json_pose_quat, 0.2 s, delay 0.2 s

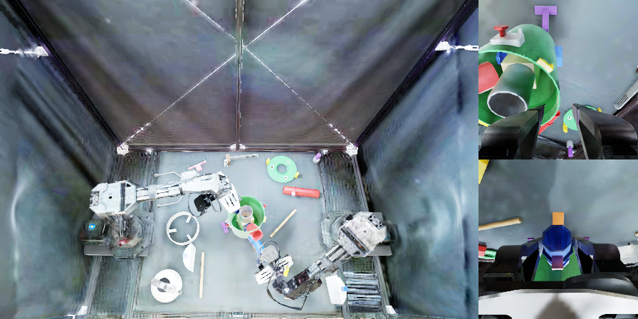R -100 -101 83, 62 32 -72, -46 89 1, 39. L 88 17 255, 12 -23 -96, 88 47 0, 28. Camera -248 10 1228, 45 -1 -89, 0 -100 1
{"right": {"position": [-0.100, -0.101, 0.083], "rotation": [0.366, -0.217, 0.900, 0.092], "gripper": 0.039}, "left": {"position": [0.088, 0.017, 0.255], "rotation": [0.113, 0.509, 0.850, -0.069], "gripper": 0.028}}

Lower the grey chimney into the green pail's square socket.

{"right": {"rotation": [0.365, -0.217, 0.900, 0.093], "gripper": 0.037}, "left": {"position": [0.092, 0.008, 0.232], "rotation": [0.113, 0.509, 0.851, -0.070], "gripper": 0.027}}
